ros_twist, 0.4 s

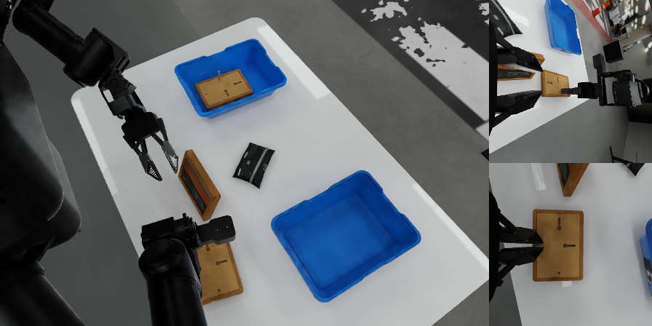R 194 -213 61, 8 -2 -100, -21 -98 1, 7. L 232 -17 185, 2 -85 -53, -98 8 -18, 37. Camera 203 -455 934, 24 43 -87, 87 -50 -1

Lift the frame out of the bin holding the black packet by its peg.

right_twist: {linear: {x: 0.001, y: -0.001, z: -0.026}, angular: {x: 0.00, y: 0.00, z: 0.00}}
right_gripper: {position: 0.000}
left_twist: {linear: {x: -0.039, y: 0.018, z: -0.019}, angular: {x: -0.14, y: 0.38, z: -0.01}}
left_gripper: {position: 0.035}
